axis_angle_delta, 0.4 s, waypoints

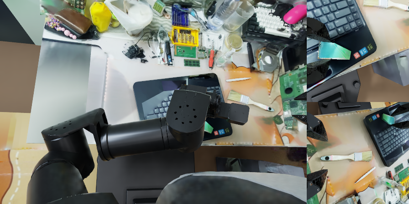R 292 -428 117, 16 49 -86, 95 -32 0, 62. L 234 -91 40, -12 -44 -89, -96 28 -1, 39. Camera 141 212 707, 23 -19 -95, 1 -98 20

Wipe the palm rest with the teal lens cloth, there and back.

right position: 0.0 0.0 0.0; rotation: 0.25 -0.88 -0.41 0.3
left position: -1.4 6.6 -0.1; rotation: 0.79 0.40 0.47 0.4; gripper: 3.2
